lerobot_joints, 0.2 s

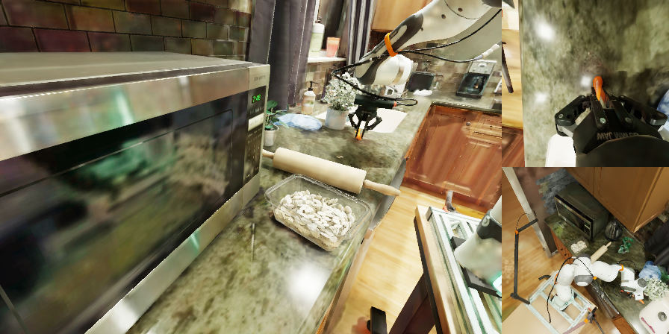R joints -30 18 -23 -118 10 135 28, 364 -466 236, 1 0 -100, 100 5 1, 19. Camera 386 642 567, 35 -81 -46, -90 -43 7
{"j1.pos": -29.9, "j2.pos": 18.4, "j3.pos": -22.9, "j4.pos": -117.8, "j5.pos": 9.9, "j6.pos": 134.9, "j7.pos": 27.7, "grip.pos": 22}

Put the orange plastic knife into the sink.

{"j1.pos": -29.9, "j2.pos": 18.0, "j3.pos": -23.0, "j4.pos": -117.8, "j5.pos": 9.8, "j6.pos": 134.6, "j7.pos": 27.7, "grip.pos": 0}
